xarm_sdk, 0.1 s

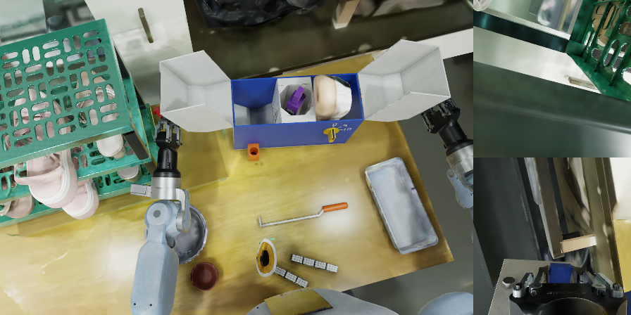R 490 -498 227, 99 7 -13, -14 22 -97, 36. L 616 125 224, 94 -28 20, -12 29 95, 34. Camera 170 71 1178, 26 -7 -96, -26 -97 0
right.set_servo_cartesian([490.4, -497.9, 227.0, -97.5, 12.9, -87.9])
right.set_gripper_position(293)
left.set_servo_cartesian([615.5, 125.4, 223.9, 77.8, 13.9, 70.4])
left.set_gripper_position(282)

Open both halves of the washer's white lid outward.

right.set_servo_cartesian([490.1, -496.8, 220.3, -98.7, 12.8, -88.1])
right.set_gripper_position(413)
left.set_servo_cartesian([615.6, 125.6, 222.8, 77.8, 13.9, 70.3])
left.set_gripper_position(388)
